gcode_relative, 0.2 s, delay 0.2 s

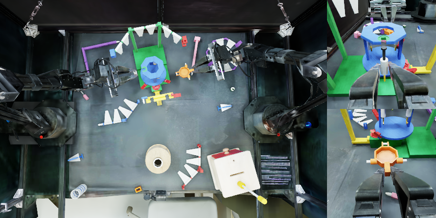R 214 -143 89, -20 91 -37, 98 21 0, 8. L 192 105 111, 22 -96 -16, -97 -22 0, 11. Camera -20 6 857, 9 -2 -100, -1 -100 2

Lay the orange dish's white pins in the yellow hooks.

T1 G91 G1 X0.7 Y8.2 Z-0.2 A0.2 B0.2 C-0.4 S0.0
T2 G91 G1 X0.0 Y0.0 Z0.0 A0.0 B0.0 C0.0 S0.0
